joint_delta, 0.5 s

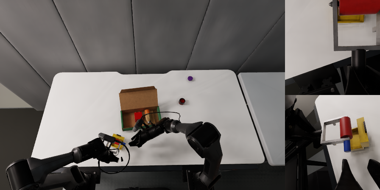R joints 36 112 -48 -96 -46 88, 184 52 98, -20 78 -59, 76 -26 -60, 37. L joints -53 68 -27 7 51 -38, 100 178 108, 1 -1 -100, -33 -95 0, 18. Camera -46 5 1025, 49 -1 -87, 0 -100 1

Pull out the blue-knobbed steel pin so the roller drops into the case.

R517547494553510444500 L501519514506474495485
